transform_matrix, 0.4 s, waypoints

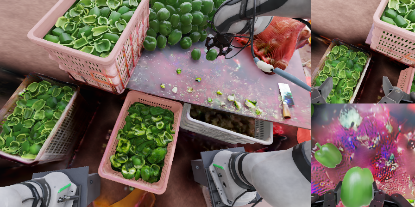R 584 -429 123, 2 0 -100, -63 -77 -1, 55. L 346 442 399, 48 1 -88, 1 -100 -1, 89. Camera 87 -8 702, 36 -10 -93, -12 -99 6
right matrix: 0.772 -0.635 0.018 0.584 -0.635 -0.772 0.002 -0.429 0.012 -0.013 -1.000 0.123; gripper: 0.055
left matrix: 0.877 0.010 0.480 0.346 0.006 -1.000 0.011 0.442 0.480 -0.007 -0.877 0.399; gripper: 0.089

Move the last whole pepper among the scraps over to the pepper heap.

right matrix: 0.821 -0.571 -0.008 0.630 -0.571 -0.821 0.002 -0.497 -0.008 0.003 -1.000 0.116; gripper: 0.015
